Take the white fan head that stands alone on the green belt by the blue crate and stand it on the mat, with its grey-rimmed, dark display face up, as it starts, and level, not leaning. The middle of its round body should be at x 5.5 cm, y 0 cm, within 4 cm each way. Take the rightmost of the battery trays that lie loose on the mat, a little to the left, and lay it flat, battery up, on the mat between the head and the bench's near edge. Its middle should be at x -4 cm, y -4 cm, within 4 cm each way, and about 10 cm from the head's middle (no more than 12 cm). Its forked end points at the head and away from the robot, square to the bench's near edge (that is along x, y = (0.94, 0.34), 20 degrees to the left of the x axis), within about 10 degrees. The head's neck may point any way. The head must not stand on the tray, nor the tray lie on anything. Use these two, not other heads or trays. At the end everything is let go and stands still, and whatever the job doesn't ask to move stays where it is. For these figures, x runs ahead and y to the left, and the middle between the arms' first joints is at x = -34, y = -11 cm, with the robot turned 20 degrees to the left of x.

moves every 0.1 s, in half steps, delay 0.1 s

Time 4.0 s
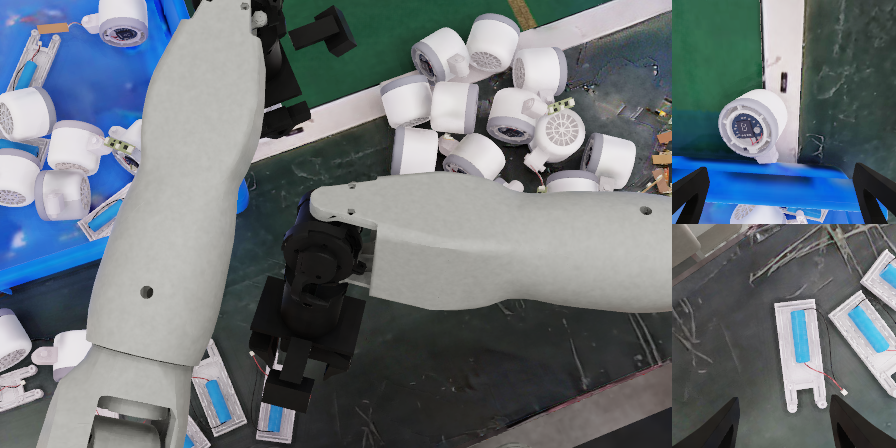C571 R491734286487591461403496523055e606689299 L483722361503600504536503407089e460689254

R487508491500488496500e473474537 L490504509494504504500
R480500501501490498500 L497504507495504502500e477476521
R478498507503490499500 L498502510495504502500e473474520
R482502495501490498500 L489496511495502502500
R488500493e483484521 L479494509
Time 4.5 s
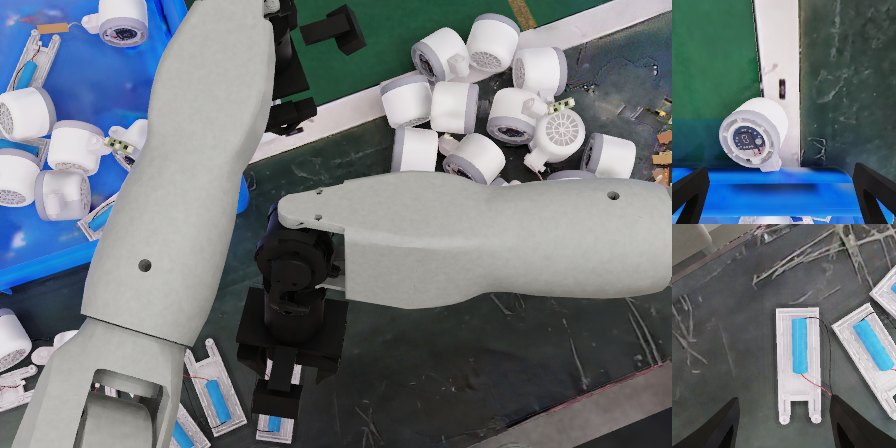C571 R489736284495591460401500514055e601686304 L484724362501600500532500405089e457685258

R493500495e493484519 L488498504
R493494506 L492500499
R492492510 L492502499
R496498505 L494502498
L494502500
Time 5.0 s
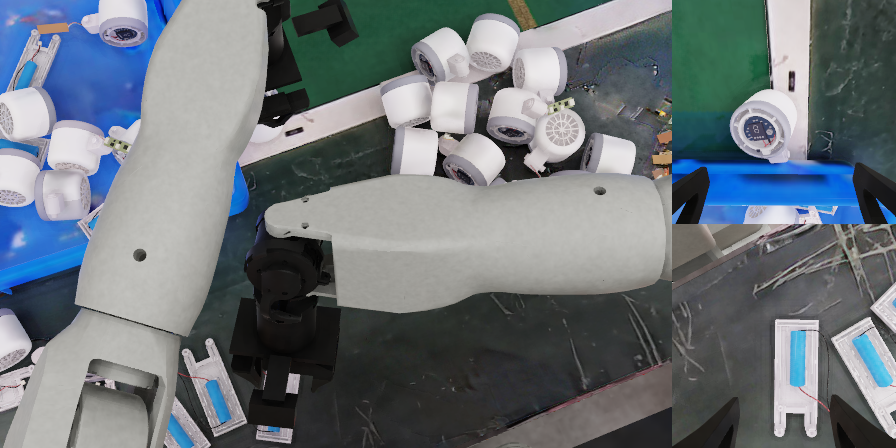C571 R489736282496591459401501512055e599685305 L482723363500600500533500406089e457684259

L496500500
hold
hold
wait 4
R493520502 L491526512
R489540502 L484552524
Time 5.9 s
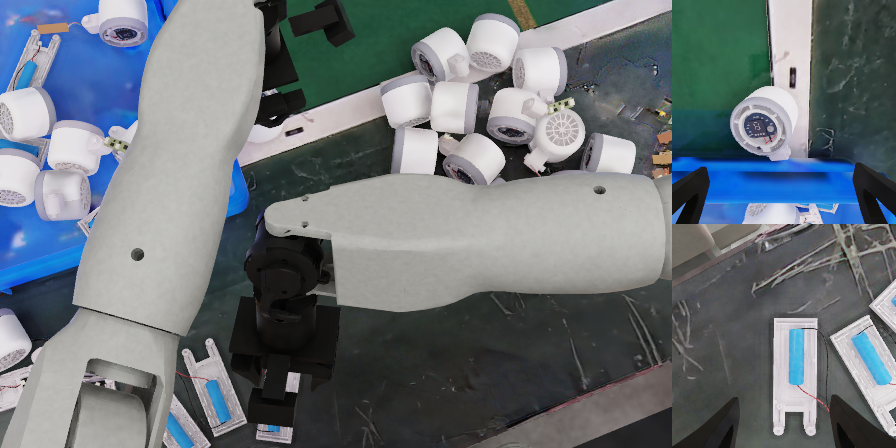C571 R488737284495591459401500513055e599685305 L480724364499600500532500405089e457684259

R494534500 L490546515
R494530489e492498503 L503544510e500494506
R494538483e491500501 L508554514e501494509
R495540481 L496558509
R495530485500502500500 L494550504
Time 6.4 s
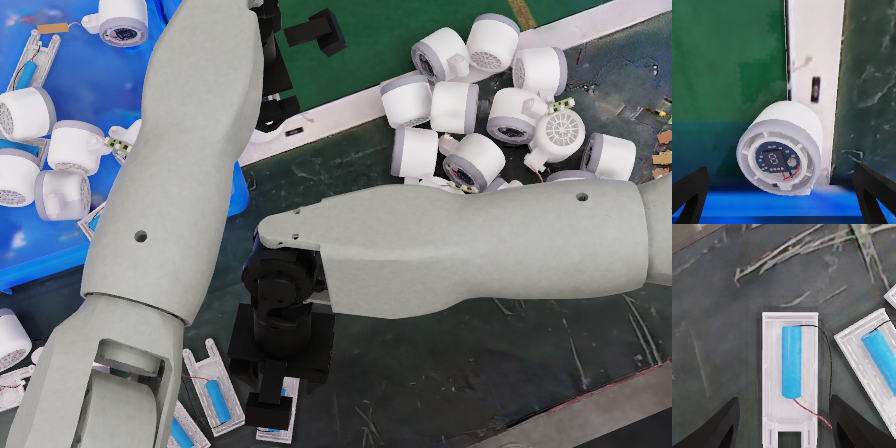C571 R487747283496591460401501513055e597685305 L478738368500600499533500406089e458683261

R496520483 L505538498
R500518483 L508532497
R499516487 L510524495e496500499
R501516492 L511518498e494498500
R501512492 L505512498
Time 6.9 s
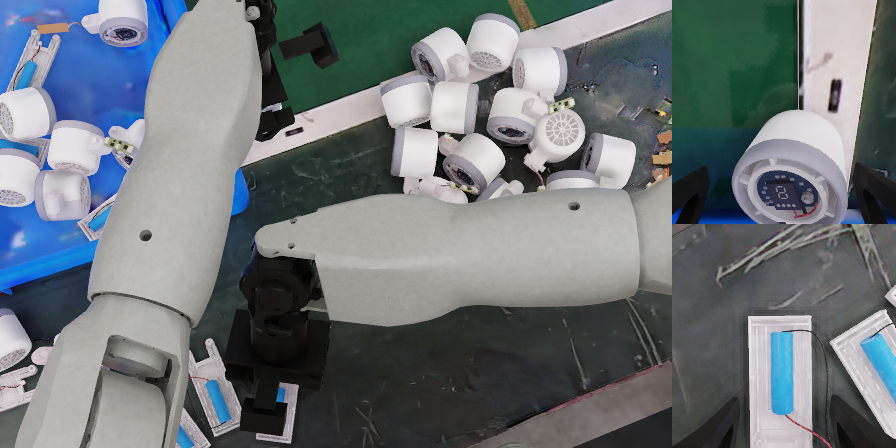C571 R486750282494592460401500514055e597686304 L480745367500600499532498405089e460683261

R501510492e497496503 L496502505
R501506492500498500460e498496506 L499500504502500501460
R502504494500498500460 L502500501502500501460
R500500500500500500500 L500500500
R500500500500500500504 L500500500500500500512
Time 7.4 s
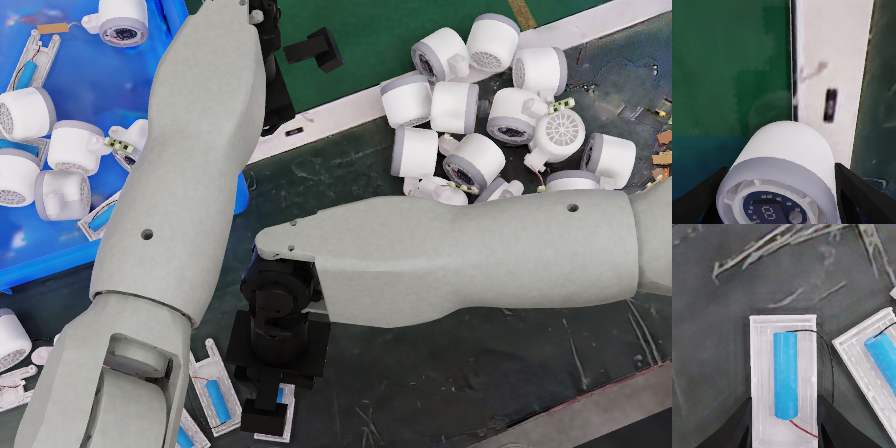C571 R486751282494592461401500514039e596687304 L479745367500600499532499405064e460683261

R503502499500500500504 L500500500500500500512
R501502496 L503500499500500500510
hold
R501502496
hold
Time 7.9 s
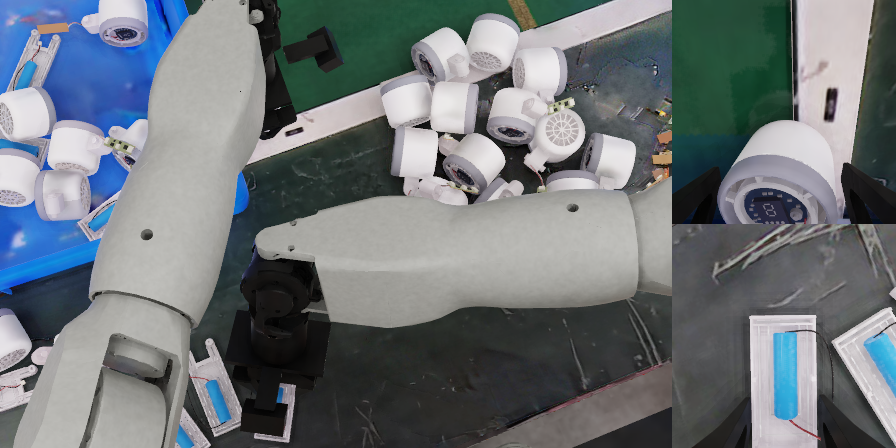C571 R486751282494592461401500514041e597687304 L479745368500600499532499405075e460683261

hold
R501502498500500500460 L500502500500500500460
R501504498500500500460 L500500500500500500460
R501502498500500500462 L500500500500500500460
R501502498500500500462 L500500500500500500460
R506486500500498500462 L500502500500500500460
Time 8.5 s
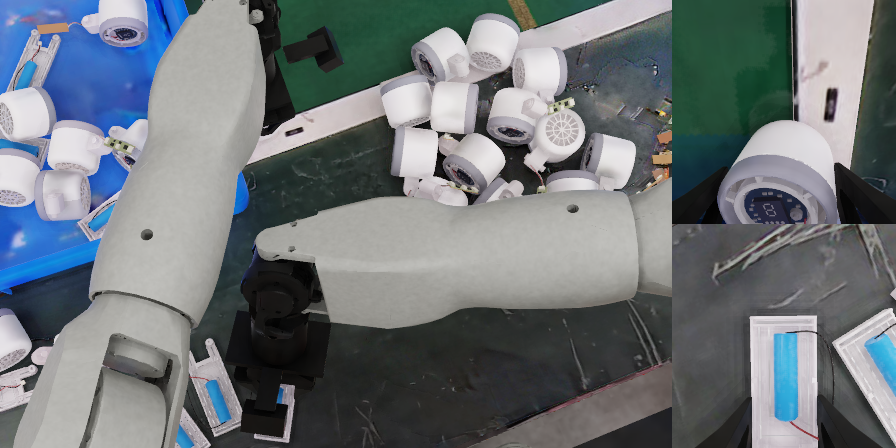C571 R486751282494592461401500514039e597687304 L479745368500600499532499405064e459683261

R510470502
R536470507500492500490 L511494504
R554478515501490498490 L522488509e499488515
R547488518501492498490 L518490509e495486513
R541492516501494498490 L518478509
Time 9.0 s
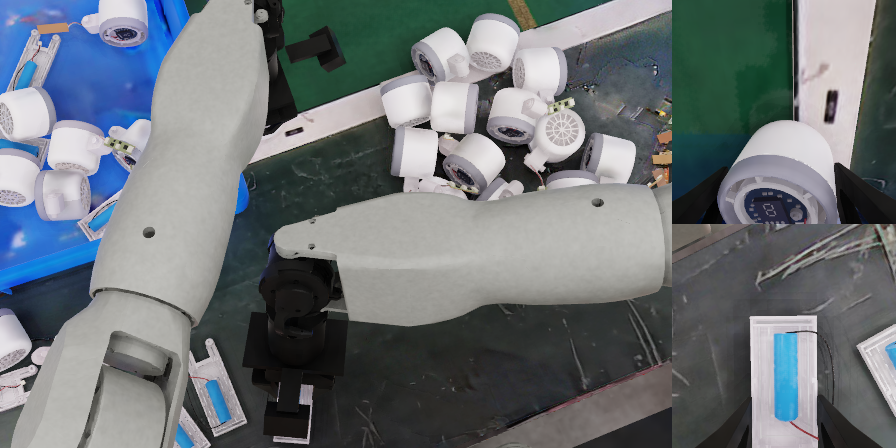C571 R493746283496592461400499509039e602684305 L481745368499600499532499405064e459682262

R535490509498494499490 L510472508
R534486507498492499490e526476521 L512470507
R531490510501494498490e521474523 L510472508
R518492515 L505484504
R512492509500498500490 L504486501
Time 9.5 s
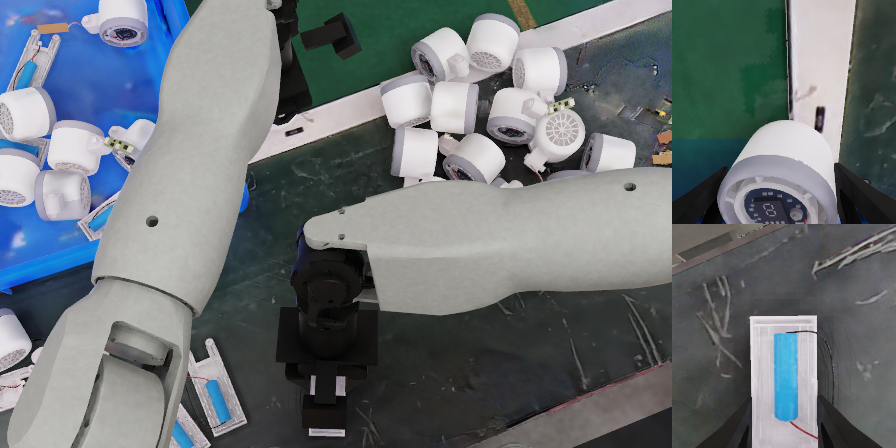C571 R500745284499592460400501504039e608681308 L484740369500600500532499405064e458681264

R513492505 L502484501e483488504
R516492504499496502490 L502480501e481486505
R518494509 L496476505
R516494508500496500490e511482515 L498476506
R514492508e508480518 L499480502
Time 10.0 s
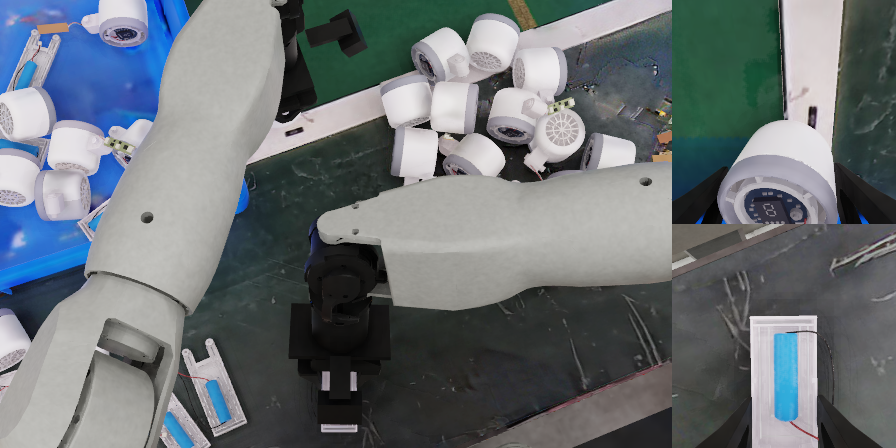C571 R503745284499592460400500501039e611679309 L485737368500600499532499405064e456679264

R507490509 L500488500
R502494505 L497492503
L497496503
R499496502 L497496503
R499496502 L497496503
L497496501
hold
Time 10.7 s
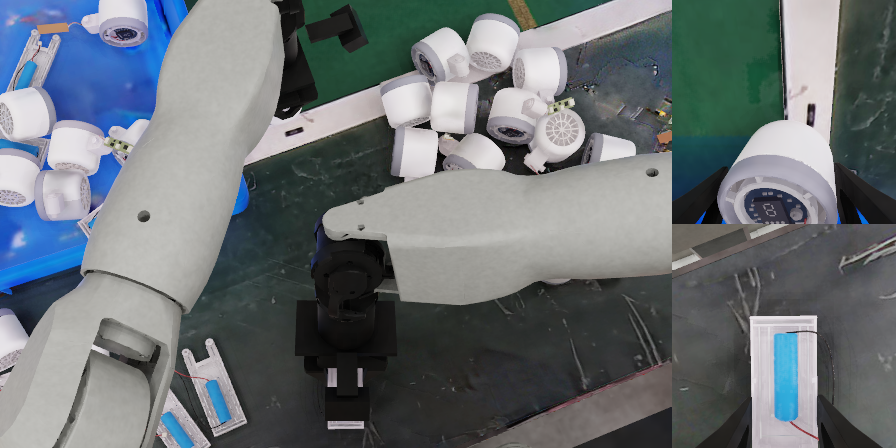C571 R504744285500592460400500500039e612678311 L485735368500600499532499405064e456679264

hold
hold
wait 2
R522502504500488500490 L505500491
R544502508500476500490 L510500480
R560504517501470498490 L512502475
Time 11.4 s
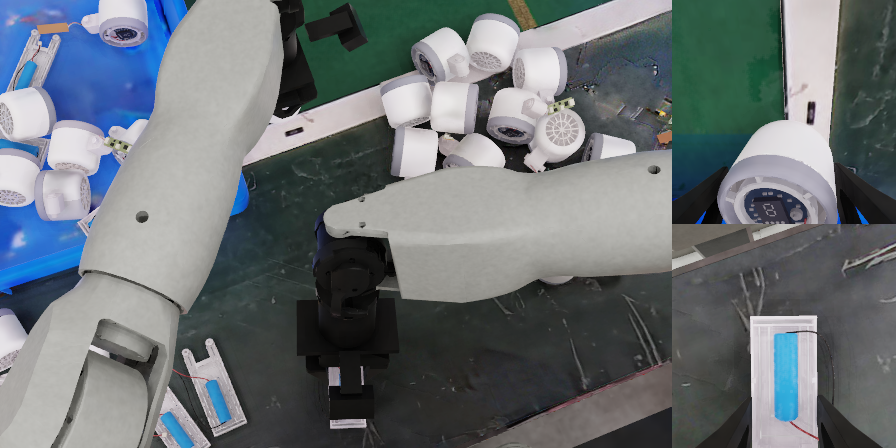C571 R506743285501591460400498495039e613677311 L485734368500600500533500405064e455679264

R563506520501470498490 L513508471
R556504517503472499490 L515514467
R550504515503476499490e524472516 L515512467
R541512511503480499490e516478513 L513508471e478502485
R531516514502484501490 L513506471e477500487
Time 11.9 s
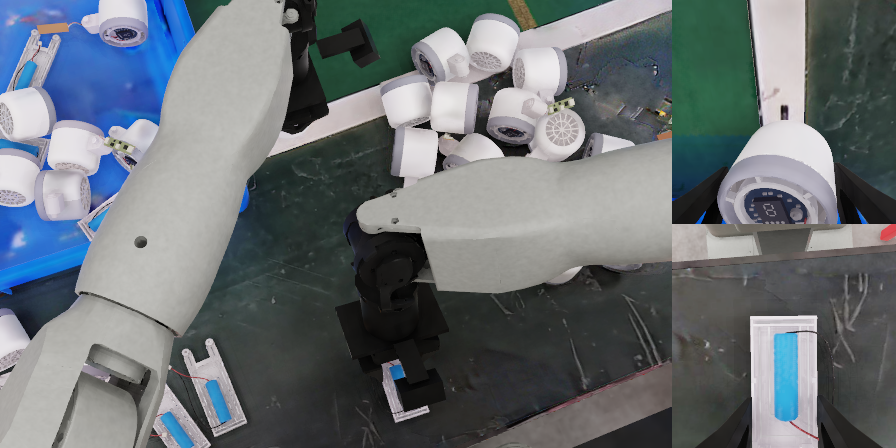C571 R520745287512591461405500470039e619672314 L489734362500600500532500405064e452681260

R513520509502492501490 L509504471
R504524506 L506498479
R501522503 L512504475
R501518498 L515508472
R498512495 L515510467
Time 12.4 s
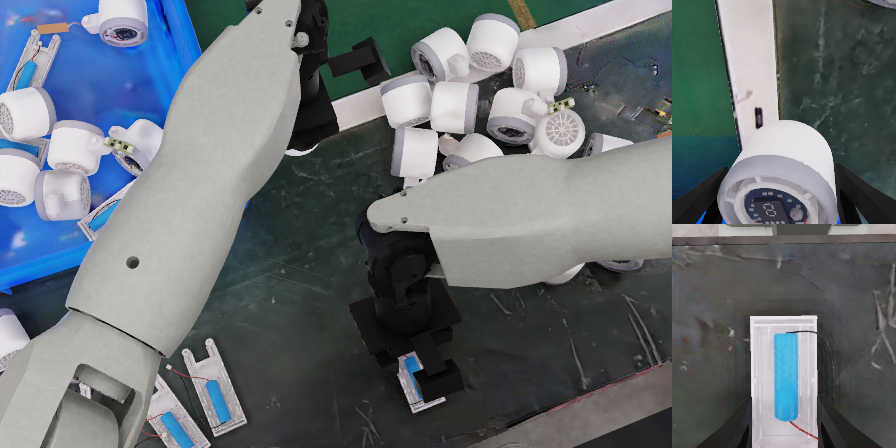C571 R523749291514592463406500466039e621670314 L492734356500600501533501405064e448682257

R498510495 L514508469
R498506495500500500520 L512508470
R499506497500500500520 L513508471e484500487
R501474498500500500518 L513506473e484500487
R503444497500500500505 L509504476
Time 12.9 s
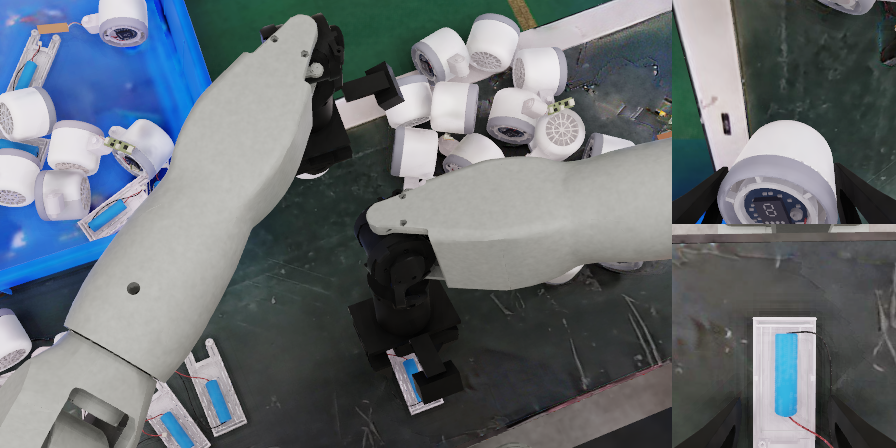C571 R523749290514592463406500465055e621670314 L495735349499600500532500405064e446683253

R503444497 L505498487
R527456515502508501500 L506502485
R555464519503516499500 L507504481
R575466516501518498500 L510506480
R577470517499518497500 L516508470500504500490
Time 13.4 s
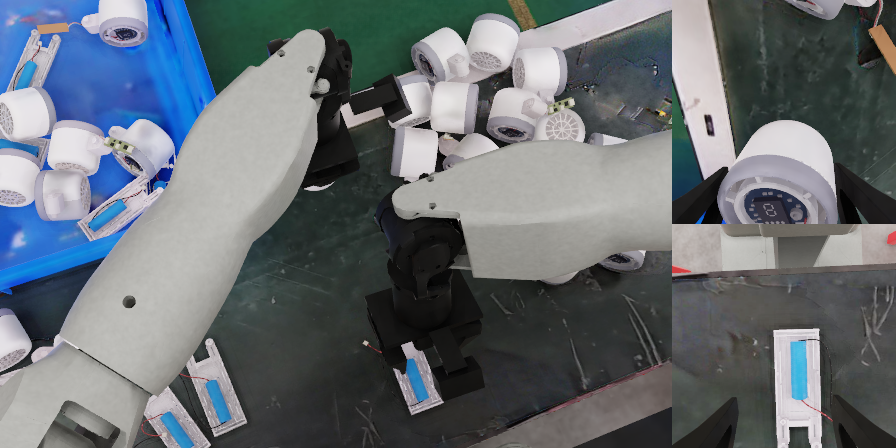C571 R529738290511592462405499470057e628665315 L497734346500600500533501405064e444683251

R574474514499518497500 L520508460504506500490
R563478514501518498500 L520508459504506500490
R567478511501518498500 L525512445506508500490
R569478510501518498500 L531510437508512501490
R554484506499512497500 L525508445504510500490
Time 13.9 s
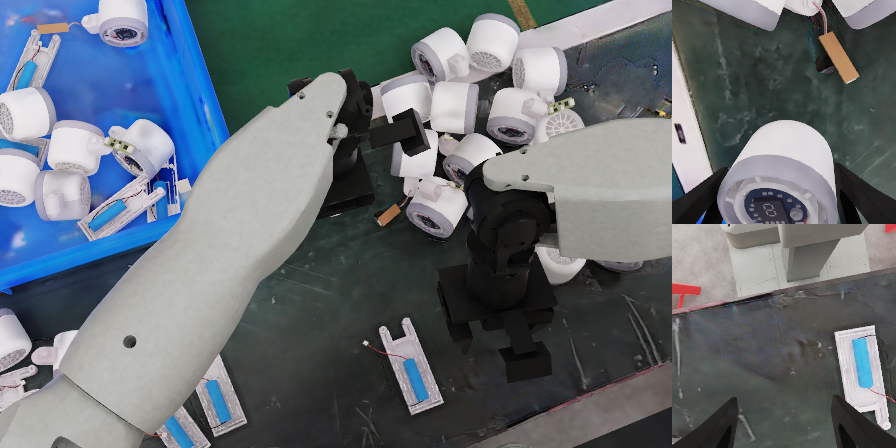C571 R546731293506592460401500485057e647656310 L503734336499600507526507404064e441686244

R545488507499510497500 L525512445504510500490
R537488504500510500500 L529508442509510499490
R537486504500510500500 L531506437511512500490
R538490506499510497500 L534514429508512501490
R530492505500508500500 L532518433506510500490e511532438
